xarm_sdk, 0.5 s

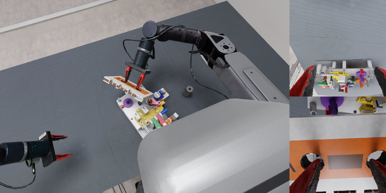R 464 10 202, -50 60 -62, -82 -55 13, 58. L 320 346 188, -2 -44 -90, 100 6 -5, 68. Camera 169 76 773, 34 -15 -93, -40 -91 0
right.set_servo_cartesian([463.7, 10.2, 201.9, 168.3, 50.7, -65.3])
right.set_gripper_position(495)
left.set_servo_cartesian([320.2, 345.7, 188.1, -176.7, 25.7, 94.8])
left.set_gripper_position(584)

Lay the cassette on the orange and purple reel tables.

right.set_servo_cartesian([459.3, 12.5, 187.3, 186.8, 32.9, -28.9])
right.set_gripper_position(456)
left.set_servo_cartesian([260.9, 408.5, 176.3, -194.7, 3.4, 79.1])
left.set_gripper_position(587)
